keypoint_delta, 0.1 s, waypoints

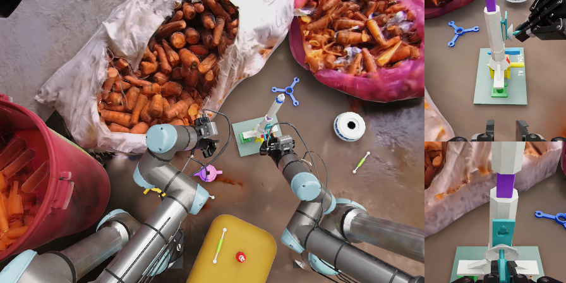R 219 1088 281, -18 71 68, 97 2 24, 11. L 9 1021 263, 48 85 22, 28 9 -96, 26. Camera 1265, 0 97 24, 100 0 0

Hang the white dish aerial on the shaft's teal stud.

R499500503511498505489498500 L499501499501498507503498498
